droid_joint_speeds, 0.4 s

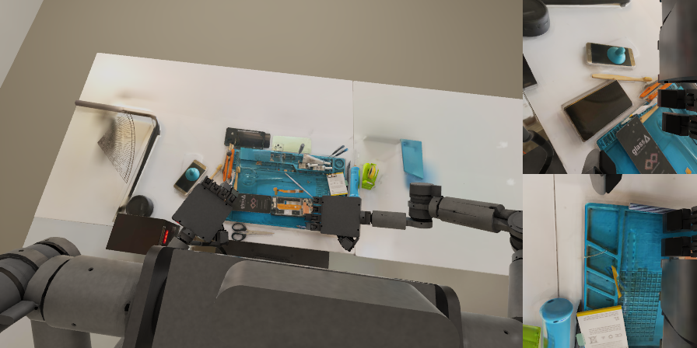R joints 157 -64 -43 73 -145 -37 14, 224 -189 44, 7 -30 -95, -70 -70 17, 71, tips -106 -35 153, -140 -108 148, -121 -131 149, -52 -80 42, -35 -101 41. L joints -25 -99 -73 112 -141 -32 11, 209 220 151, 7 26 -96, 96 23 13, 76, tips -107 43 150, -142 125 146, -117 143 148, -47 84 40, -29 104 40. Camera 87 50 1035, 29 4 -96, 14 -99 0

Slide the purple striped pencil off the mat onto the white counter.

[-0.03, 0.05, 0.02, 0.11, 0.03, 0.07, -0.10, 0.57, 0.000, 0.000, 0.000, 0.000, 0.000, 0.000, 0.000, 0.000, 0.000, 0.000, 0.000, 0.000, 0.000, 0.000, 0.000, 0.00, 0.00, 0.00, 0.00, 0.00, 0.00, 0.00, 0.55, 0.000, 0.000, 0.000, 0.000, 0.000, 0.000, 0.000, 0.000, 0.000, 0.000, 0.000, 0.000, 0.000, 0.000, 0.000]
